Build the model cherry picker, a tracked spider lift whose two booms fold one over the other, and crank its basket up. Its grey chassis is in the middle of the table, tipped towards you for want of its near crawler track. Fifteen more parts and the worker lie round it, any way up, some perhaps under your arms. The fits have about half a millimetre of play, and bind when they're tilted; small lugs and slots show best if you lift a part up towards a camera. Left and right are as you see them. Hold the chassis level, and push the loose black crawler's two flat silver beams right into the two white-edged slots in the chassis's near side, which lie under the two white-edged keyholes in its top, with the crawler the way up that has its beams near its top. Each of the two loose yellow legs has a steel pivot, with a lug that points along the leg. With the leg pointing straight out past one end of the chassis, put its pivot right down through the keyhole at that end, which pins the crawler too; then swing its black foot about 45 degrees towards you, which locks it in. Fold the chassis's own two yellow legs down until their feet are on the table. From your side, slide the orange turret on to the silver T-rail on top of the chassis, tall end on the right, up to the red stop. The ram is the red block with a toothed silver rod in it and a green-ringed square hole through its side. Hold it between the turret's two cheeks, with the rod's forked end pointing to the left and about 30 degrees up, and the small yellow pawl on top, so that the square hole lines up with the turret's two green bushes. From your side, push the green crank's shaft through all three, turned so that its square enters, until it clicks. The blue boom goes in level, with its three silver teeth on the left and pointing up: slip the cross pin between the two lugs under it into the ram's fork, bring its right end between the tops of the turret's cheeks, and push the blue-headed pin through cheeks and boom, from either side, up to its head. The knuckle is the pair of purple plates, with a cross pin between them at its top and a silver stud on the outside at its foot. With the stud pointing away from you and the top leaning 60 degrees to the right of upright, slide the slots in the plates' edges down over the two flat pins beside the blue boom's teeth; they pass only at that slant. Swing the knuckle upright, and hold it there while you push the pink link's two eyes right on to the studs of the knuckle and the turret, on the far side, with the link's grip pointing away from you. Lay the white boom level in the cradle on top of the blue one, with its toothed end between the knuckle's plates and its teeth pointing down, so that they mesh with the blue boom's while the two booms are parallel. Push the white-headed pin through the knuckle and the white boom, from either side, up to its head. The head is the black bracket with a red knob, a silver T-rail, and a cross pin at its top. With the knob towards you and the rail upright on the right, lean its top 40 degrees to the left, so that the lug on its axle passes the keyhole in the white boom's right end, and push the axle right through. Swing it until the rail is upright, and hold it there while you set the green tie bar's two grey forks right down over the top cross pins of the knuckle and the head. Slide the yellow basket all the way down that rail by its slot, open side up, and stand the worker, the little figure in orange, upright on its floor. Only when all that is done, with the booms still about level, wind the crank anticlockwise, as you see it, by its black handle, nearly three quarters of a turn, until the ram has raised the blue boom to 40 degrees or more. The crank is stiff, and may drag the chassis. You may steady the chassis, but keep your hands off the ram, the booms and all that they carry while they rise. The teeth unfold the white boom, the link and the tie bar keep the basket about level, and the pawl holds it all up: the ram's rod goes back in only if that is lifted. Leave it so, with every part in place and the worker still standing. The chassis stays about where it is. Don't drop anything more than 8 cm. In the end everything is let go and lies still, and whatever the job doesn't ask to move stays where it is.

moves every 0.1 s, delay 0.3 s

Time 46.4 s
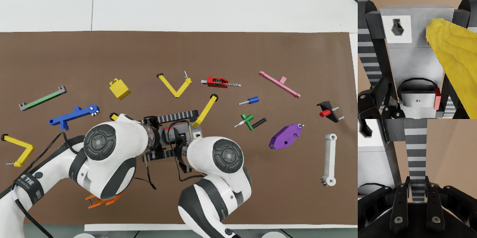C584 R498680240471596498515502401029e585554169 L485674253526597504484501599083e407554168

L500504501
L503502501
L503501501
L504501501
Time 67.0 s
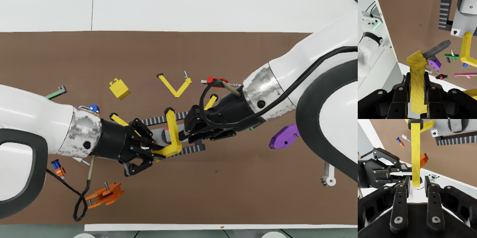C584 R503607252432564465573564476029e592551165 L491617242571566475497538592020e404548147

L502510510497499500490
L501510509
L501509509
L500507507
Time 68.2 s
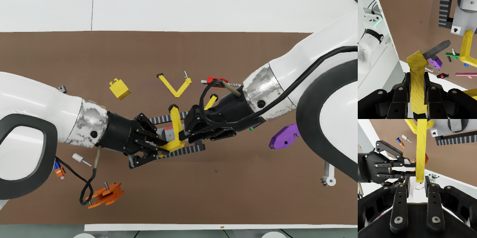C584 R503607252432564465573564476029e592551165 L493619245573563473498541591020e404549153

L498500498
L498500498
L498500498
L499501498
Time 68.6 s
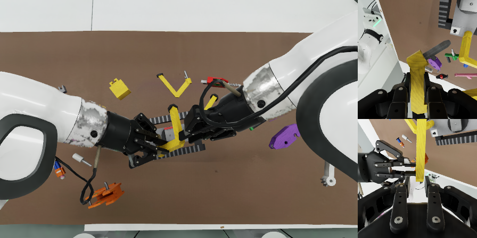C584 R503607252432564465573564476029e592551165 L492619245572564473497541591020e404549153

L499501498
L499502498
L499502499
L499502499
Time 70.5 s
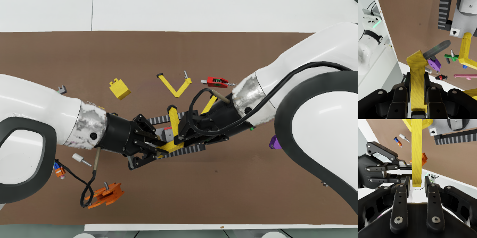C584 R500612249432564464573563475029e591551165 L492619245572565474497541591020e404548152

R491507495
R492505496
R494503497
R496501498
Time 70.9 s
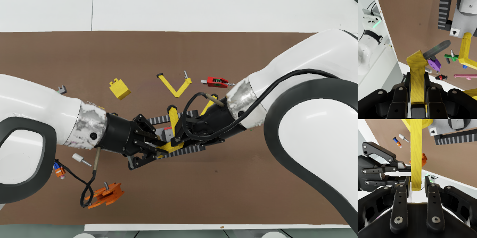C584 R498614248433565464574563475029e591551165 L492619245572565474497541591020e404548152

R497501499
R497500499
R497500498
R498498498
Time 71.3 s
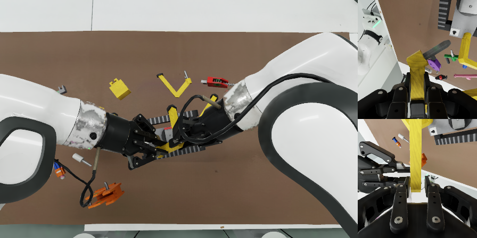C584 R497615248433565464574563475029e591551164 L492619245572565474496541591020e404548152

R499497498
R501497498
R502497498
R502498499
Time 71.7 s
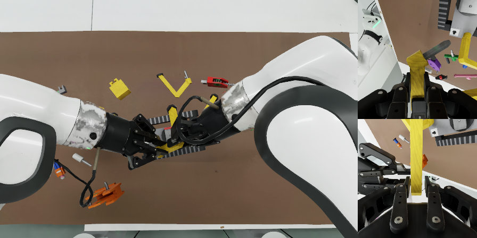C584 R496616248432564465573564475029e591551164 L492619245572565474497541591020e404548152

hold
hold
hold
hold
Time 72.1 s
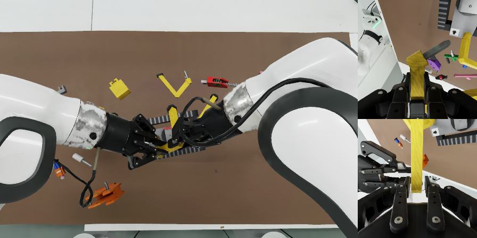C584 R497615247431564466572564475029e591551163 L492619245572565474497541591020e404548152

hold
R499500501500500500471
R499500501500500500471
R499500501499500500471
R500501500500500500483
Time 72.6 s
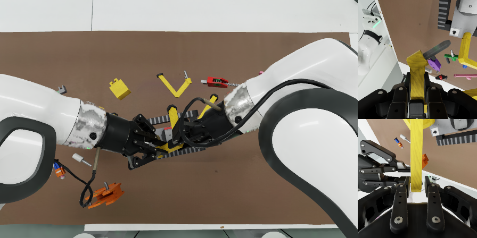C584 R497615247431564466572564475029e591551163 L492619245572565474497541591020e404548152

R500501500500500500483
R500501500499500500483
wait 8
L501499500500500500514
L501499500500500500514
L501499500500500500514
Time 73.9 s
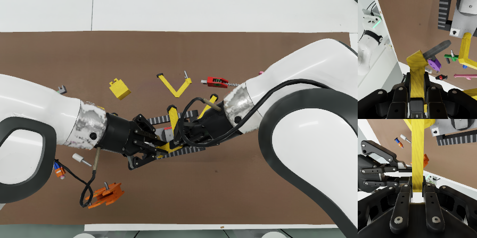C584 R497615247431564466572564475017e591551163 L492619245572565474497541591020e404548152

L500499500500500500508
R499498501
R499497501
R499496501
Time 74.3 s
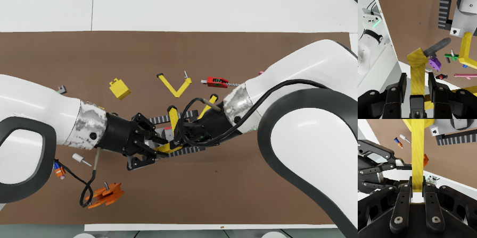C584 R497616247431564465572564474017e591551163 L492619245572564474497541591034e404548152

R499496501
R499496501
R499496501
R500497501
L493494502
L486488505
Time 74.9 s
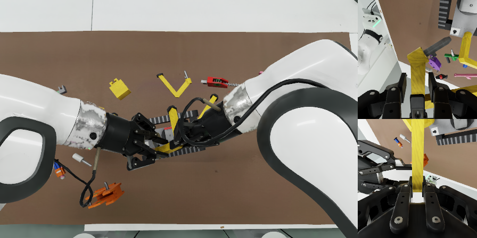C584 R497615247431564465572564474017e591551163 L492619245572564474497541591034e404548152

L475479508
L467473509500500501500
L471479507
L465483505506501505500
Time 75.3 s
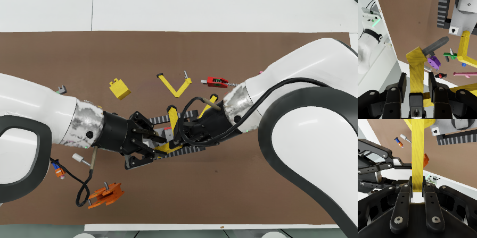C584 R497615247431564465572564475017e591551163 L490616246573564475497540591034e404548151

L461486503512502508500
L464489500513502508500
R504502501497504499490 L459490497514502509500
R508503502494508498490 L454494494514502511500
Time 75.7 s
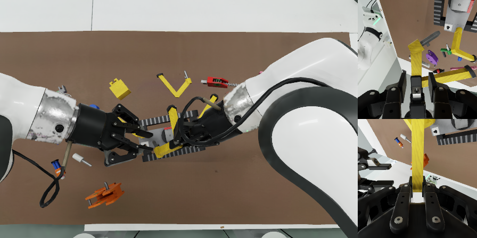C584 R497615247431564465572564474017e591551163 L481609250572565478496536593034e403548148

R511505503492511498490 L449498492514502511500
R516507502491512498490 L446500491513502512500
R520510501491513497490 L444502489512501512500
R523510500490513497490 L444504488512500512500
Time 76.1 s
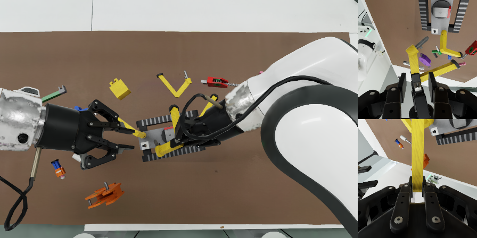C584 R498615248430563466571562467017e591551163 L470604251567573488496520598034e402547141

R519508497493511498490 L456506489509500509500
R521507496493511498490 L455508488508500509500
R524508495493511498490 L453509489508499510500
R527509496492512497490 L448510490508499511500
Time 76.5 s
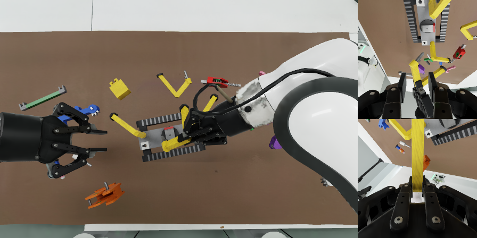C584 R503618251428561468568556453017e592551164 L456601250561579497495507600034e402547132

R524507494494510498490 L457509491507499509500
R525508495493510498490 L456510491506499509500
R526509494492511498490 L454512490506499510500
R530511495491512498490 L448514490507499511500
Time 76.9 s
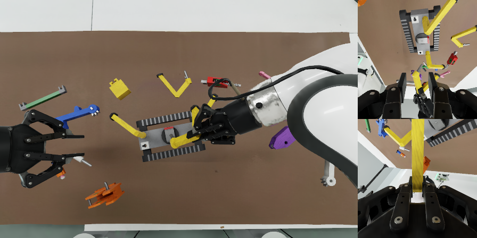C584 R509620253426560470564550442017e594550163 L444601248556583504495499600034e403547125

R525509494493510499490 L457513492506499509500
R525510494493510499490 L456515491505499509500
R525511494492511498490 L455517490505500510500
R528513495491512498490 L450519490505500511500
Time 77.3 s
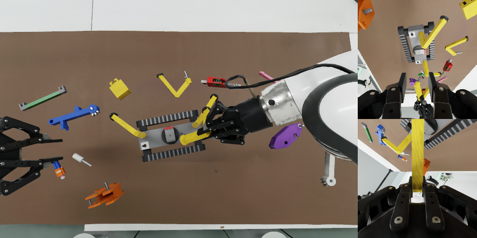C584 R517624255424558473558544431017e595550162 L432602246551586509495493600034e403548120

R523510494493509499490 L458517492504500510500
R523511494492510499490 L459521491503502510500
R522512494491510499490 L459526490503505511500
R523514495490512498490 L455532490502507512500
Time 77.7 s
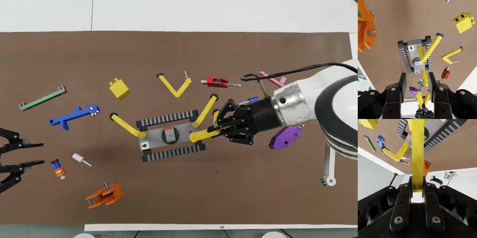C584 R524627256422557475551537422017e597550162 L420605244546588512496489599034e404549116

R518511494493509499490 L463527492502505510500
R517513495492510499490 L473534493498507509500
R516516495490511499490 L482542494496509509500
R515518496489512499490 L486547495494510509500
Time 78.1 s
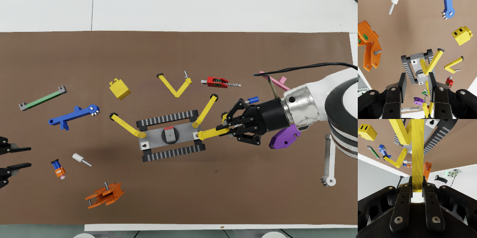C584 R530631257420555477544528415017e598550163 L410611241540591511503486599034e404549115

R513524497487514499490 L489538500495508507500
R509529498485516499490 L492527504496505506500
R500532497485515499490 L493516505498503505500
R492532496487513499490 L494510505499501505500
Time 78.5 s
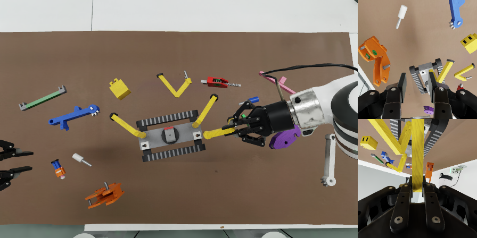C584 R534635257418553479535518408017e599550163 L407620238537593505512490599034e404549117

R488528496490511499490 L494507504500501505500
R488522496493508498490 L494507504500501505500
R490520495496505498490 L496506503499501504500
R492517496498503498490 L497505503
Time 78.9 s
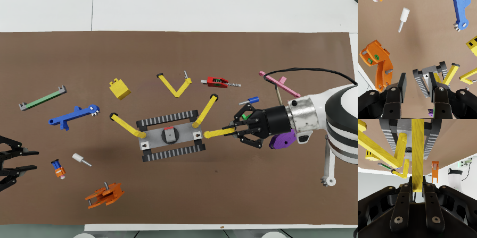C584 R534642257415550483521504402017e599550164 L406622239535593503514491599034e403548119

R493517496 L497504502
R494517497 L497502502
R494518497 L497500501
R494518496 L499498501
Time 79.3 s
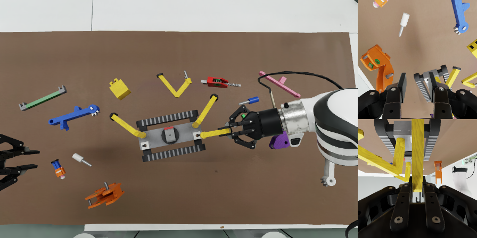C584 R532645257414549484518500402017e598551165 L406624239532595503516492598034e403548119

R494517496 L500497501
R495514496 L501497500
R496511497
R497509497
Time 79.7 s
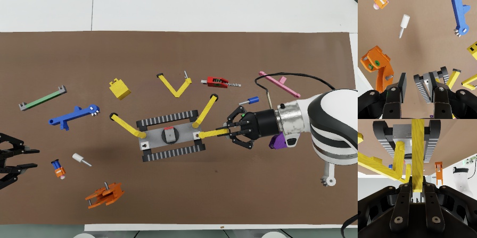C584 R531648257414549484517498402017e598551166 L405624240532595503515492599034e403548120

R497509497503500499490
R497509497503500499490
R497509497503500499490
R497507496
R498505497
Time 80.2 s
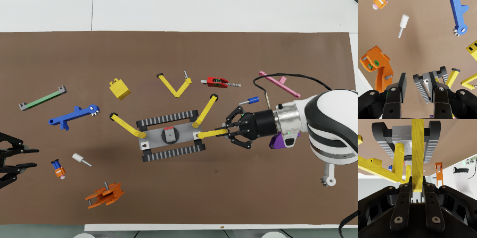C584 R531649257414549485517499401017e598552167 L405624240532595503515492599034e404548120

R500502498
hold
R501498500
R501498500
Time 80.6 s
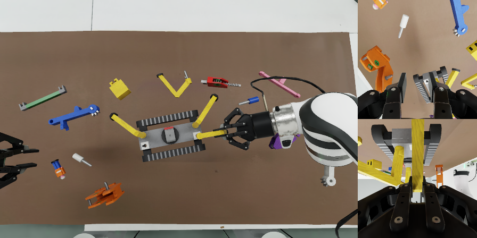C584 R530651256415550485517500401017e598552167 L405624240532595503515492599034e404548120

R501498500
R501498500
R501498500
R501498500
R501498500
R501498500
R501498500
R501498500
R501498500
R501498500
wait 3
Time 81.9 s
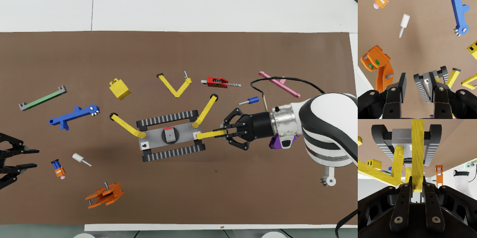C584 R530651256415550486517501401017e598552167 L405624240532595502515493599034e404548120

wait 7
R499502500500499500490
R498503501500498500490
R497504502500497500490
R496505503501496500490
R497505503501496500490
R497505503501496500490
R497505504500496500490
R497505504500496500490
R497505504500497500490
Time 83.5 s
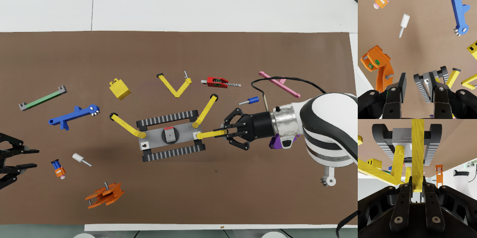C584 R530651256415550486517501402017e598552167 L405624240532595502515493599034e404548120

R498506504500497499490
R498506504
R499505502
R499503501
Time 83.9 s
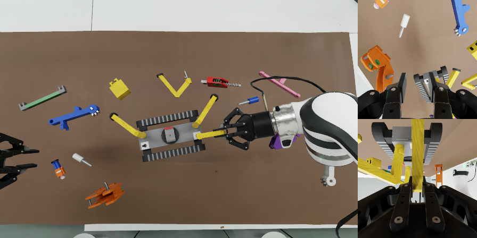C584 R530651256415550485518502402017e598552168 L405624240532595502515493599034e404548120

hold
hold
R501499498
R501499498
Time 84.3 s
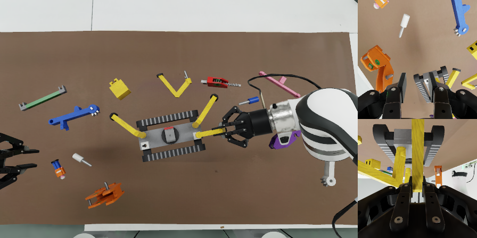C584 R529652257415550483521501402017e597553170 L405624240532595502515493599034e404548120

R501499498
R501499498
R501499498
R501499498
R501499498
R501499498
R501499498
R501499498
R501499498
R501499498
R501499498
R501499498
R501501498
R501503499
R500505500
R500507501
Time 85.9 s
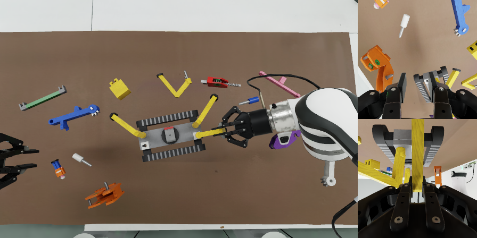C584 R529652257415551483521501402017e597553170 L405624240532595502515493599034e404548120

R500508502
R500509503
R500508504
R500507504
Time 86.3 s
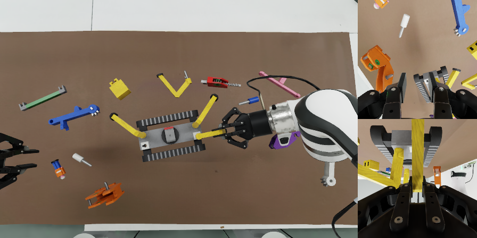C584 R529653256416551482521500402017e597553169 L405624240532595502515493599034e404548120

R500506505
R500506505
R500506505
R500506505
R500506505
R500506505
R499506504
R499506504
R499505503
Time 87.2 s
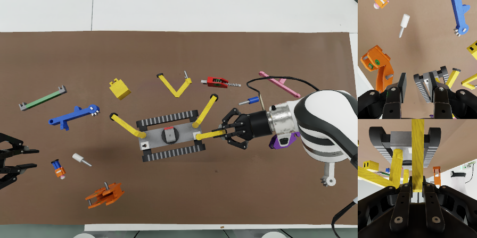C584 R529653256416551482521500402017e597553170 L405624240532595502515493599034e404548120

R498505502
R497501500
R496497500
R496494500
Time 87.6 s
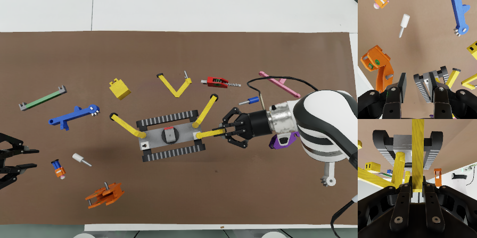C584 R530656257416552484520501402017e597553170 L405624240532595502515493599034e404548120

R496493500
R496493500
R496494500
R497494500
R498495500
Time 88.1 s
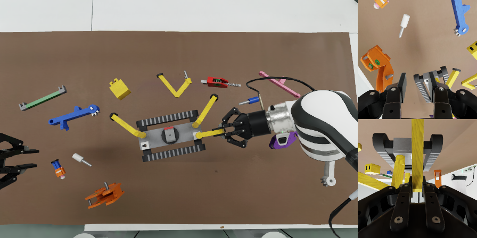C584 R530656257416552483520501402017e597554171 L405624240532595502515493599034e404548120

R499497500
R499498500
hold
hold
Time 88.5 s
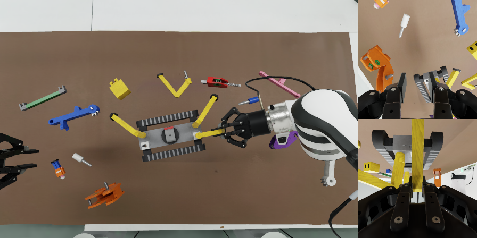C584 R529655257416551483521502402017e597554171 L405624240532595502515493599034e404548120

hold
hold
hold
hold
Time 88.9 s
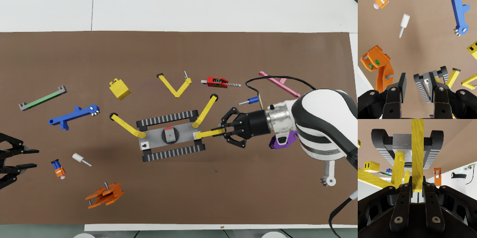C584 R529655257416551483521501402017e597554171 L405624240532595502515493599034e404548120

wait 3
R501503500500500501490
R501506500
R500509499501500502490
R500512498502501502490
R500514499501501500490
R499517499501500498490
R500517500500499497490
R501517501498499497490
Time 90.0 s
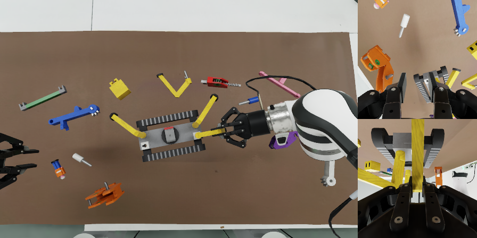C584 R529655257415549484519501402017e597554171 L405624240532595502515493599034e404548120

R501517501498498499490
R501517501497497501490
R501517501499496502490
R502517501501496502490
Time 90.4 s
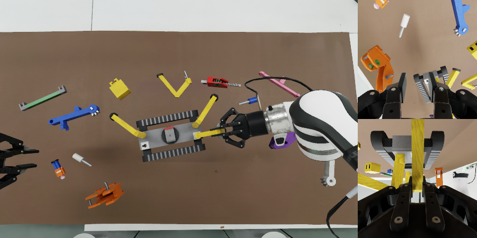C584 R528657257415550483519500402017e597554172 L405624240532595502515493599034e404548120

R502518499502496501490
R503518499503497499490
R503518499502498499490
R504519499501499498490
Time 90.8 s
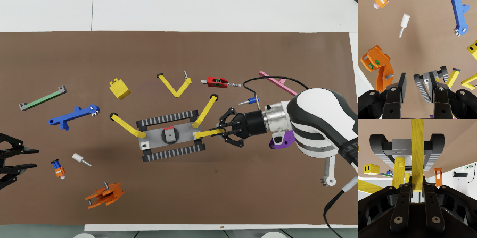C584 R528659257414548482520499402017e597555174 L405624240532595502515493599034e404548120

R504519499
R504517499
R504515499
R504513499
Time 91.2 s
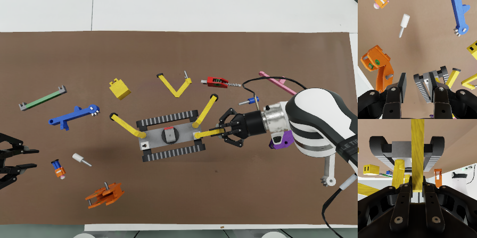C584 R528661257414548482520499402017e597556175 L405624240532595502515493599034e404548120

R504512499
R504512499
R503511499
R503511499
